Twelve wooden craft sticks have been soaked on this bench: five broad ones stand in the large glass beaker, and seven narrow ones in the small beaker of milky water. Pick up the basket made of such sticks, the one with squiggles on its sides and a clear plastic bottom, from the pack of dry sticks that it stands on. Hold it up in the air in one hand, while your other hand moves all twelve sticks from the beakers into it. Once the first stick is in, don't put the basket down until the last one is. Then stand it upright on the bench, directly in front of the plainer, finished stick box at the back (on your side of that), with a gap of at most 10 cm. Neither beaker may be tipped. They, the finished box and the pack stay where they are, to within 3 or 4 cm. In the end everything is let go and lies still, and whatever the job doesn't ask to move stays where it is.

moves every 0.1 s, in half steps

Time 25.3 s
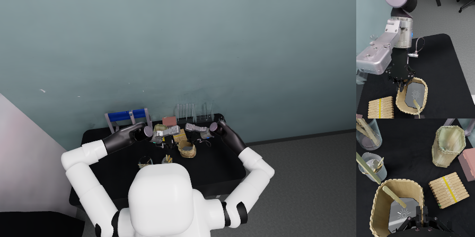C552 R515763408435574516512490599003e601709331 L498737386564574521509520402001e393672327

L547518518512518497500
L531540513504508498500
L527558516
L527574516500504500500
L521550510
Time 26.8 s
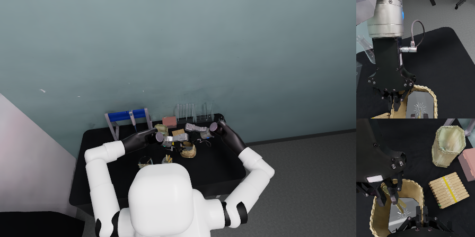C552 R515763408435574516512490599003e601709331 L510761393566572520503524403015e406686337

hold
hold
hold
hold
L494490498
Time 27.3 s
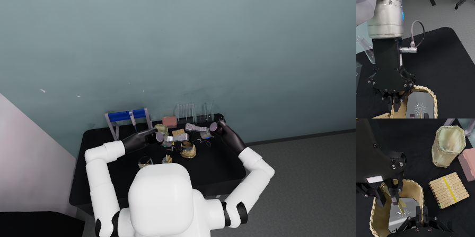C552 R515763408435574516512490599003e601709331 L510760393566573520503524403016e406686336

L488480495
L467470491492492503500
L449468488484486505500
L445482491477482506517
L446498494473480506517
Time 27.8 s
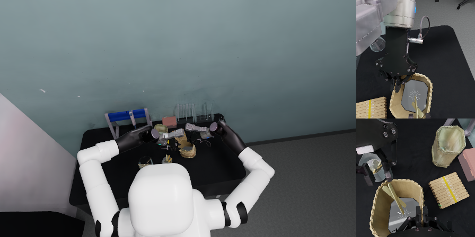C552 R515763408435574516512490599003e601709331 L500756390561577516512511401026e400682334

L450510496471480508511
L448512500471478508500
L448516498473478508500e490510495
L446518496473478508500e488512495
L450520494471478506500
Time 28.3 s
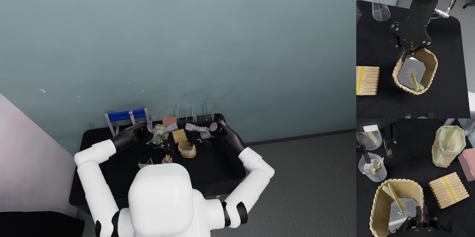C552 R515763408435574516512490599003e601709331 L487760389553584506531487406032e398683332

L450520496471478506500
L466516499484486505500
L470514500486490505500
L470514496484488505500
L470514498486488505500
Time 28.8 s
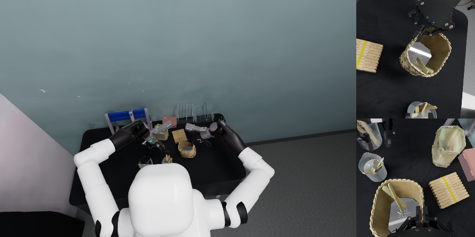C552 R515763408435574516512490599003e601709331 L479764388549587498544473414032e398683332

L478512496488492503500
L480510496490492501500
L484508497492494501500
L484508499492494501500
L484508499492494503500
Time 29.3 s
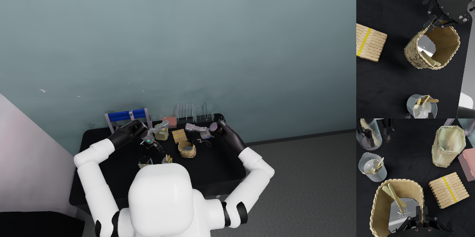C552 R515763408435574516512490599003e601709331 L474766388548588494549468419032e398684332

L486508497492494503500
L488506497492496501500
L492504497e504488502
L496504500e504486500
hold
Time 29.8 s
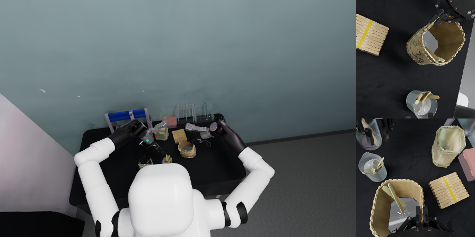C552 R515763408435574516512490599003e601709331 L472767387547588491552464422032e399683333

hold
hold
hold
L504506500
L508514499
L518534495
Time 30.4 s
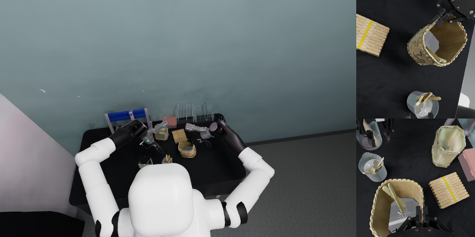C552 R515763408435574516512490599003e601709331 L473769388547588492552465422032e400683333

L527548494
L529552490
L527548492
L519534493
L514524495
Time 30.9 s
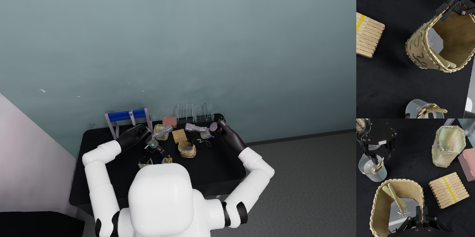C552 R515763408435574516512490599003e601709331 L479779386547588491552465422032e404689335

L506512498500500500468
L504504498500500500468
L502500498500500500480
L500500498500500500494
L500502498500500500494
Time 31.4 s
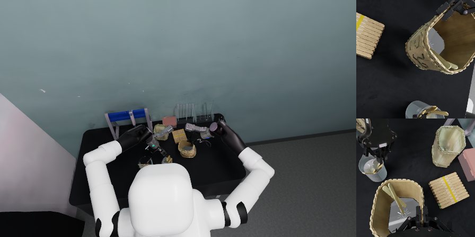C552 R515763408435574516512490599003e601709331 L479780386547588492552465422007e404690336

L500502498500500500494
L500492502
L500482506
L501456516
L502436526
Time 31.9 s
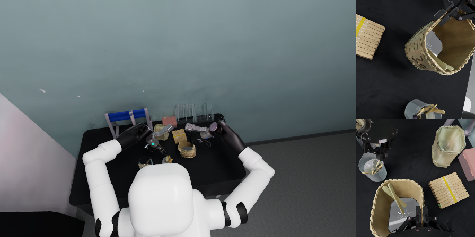C552 R515763408435574516512490599003e601709331 L479775388547588491552464422006e405687336

L505414537
L503402540
L501400538e520436504
L500406530e520436500
L499446518
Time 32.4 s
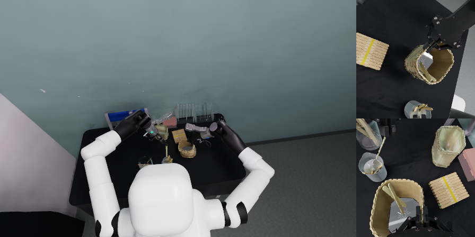C552 R515763408435574516512490599003e601709331 L480755394547588491551464422006e408676337

L499480510
hold
hold
hold
L502494498502502498495
L504490496506504495495
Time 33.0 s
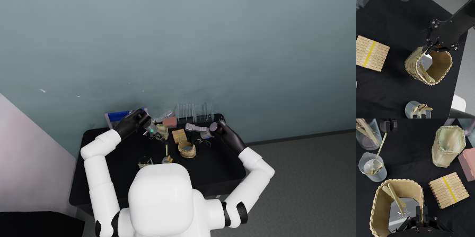C552 R515763408435574516512490599003e601709331 L480752395547588492551465422006e409674337

L512480495515510489495
L517472491521514486495
L519466490527516484495
L519464488528518482495
L519464486528518482495
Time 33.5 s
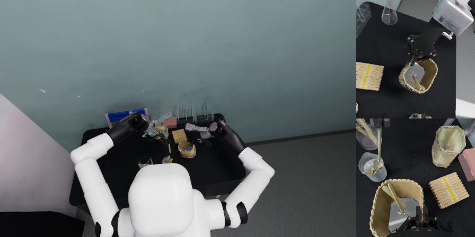C552 R515763408435574516512490599003e601709331 L485745393559581503535478409006e399673331

L517466487530518482495
L517468487530520482495
L519470488528518482495
L519474490528518482495
L519478492528518480495
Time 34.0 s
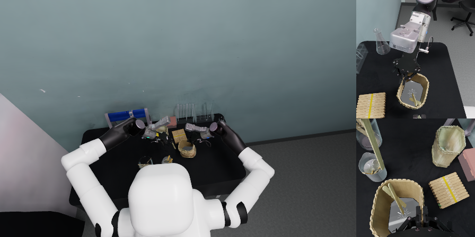C552 R515763408435574516512490599003e601709331 L490737390572568511516499401006e392675326

L522480496528518480495
L526482500528518482495
L539506513521514486495
L550530526517510489495
L546536524511508493495
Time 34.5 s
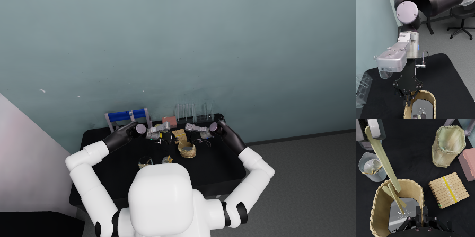C552 R515763408435574516512490599003e601709331 L499738394582556514505518402006e393681328

L535546515504504496495
L527560514
L527572510
L517550507
L517550507
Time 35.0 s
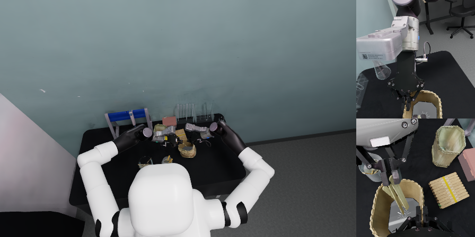C552 R515763408435574516512490599003e601709331 L505750397583555514504519402006e400688333

L521558514
L518550505
L512534503e514530505
L509526507e512528503
L508520501
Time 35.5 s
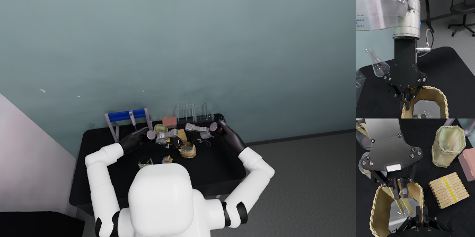C552 R515763408435574516512490599003e601709331 L508759399582555514504519402006e404694335

L504506498
L502498500500502498517
L502498500500502500517
L500500500500500500514
hold
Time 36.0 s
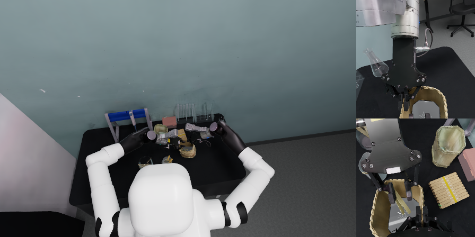C552 R515763408435574516512490599003e601709331 L509760398583555513503519402021e405695336

hold
hold
hold
L492492499
L484482497
L469472489499506512500
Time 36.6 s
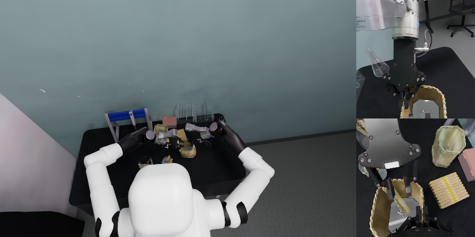C552 R515763408435574516512490599003e601709331 L507759398583555513503519402022e403694335

L457466482498510522500
L459472485500512528534
L463484485499514532534
L469494483499516534523
L473498486499518534506
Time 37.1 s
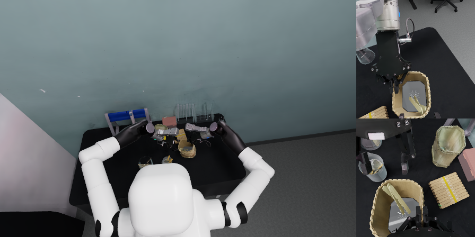C552 R515763408435574516512490599003e601709331 L498755393567574503488515402055e403682335

L473506486497516534500
L471510486497516534500
L469514483499516536500
L469518485499516536500
L471522482497516534500
